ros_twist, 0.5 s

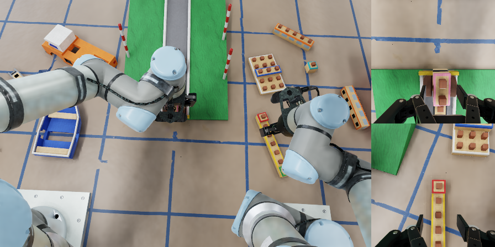R 342 -321 71, 24 8 -97, 32 -95 0, 62. L 395 5 90, 15 0 -99, -4 100 0, 59. Camera -4 -44 900, 39 1 -92, 5 -100 1

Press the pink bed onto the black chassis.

right_twist: {linear: {x: 0.000, y: 0.000, z: 0.000}, angular: {x: 0.00, y: 0.00, z: 0.00}}
right_gripper: {position: 0.062}
left_twist: {linear: {x: 0.001, y: 0.000, z: -0.003}, angular: {x: 0.00, y: 0.00, z: 0.00}}
left_gripper: {position: 0.018}
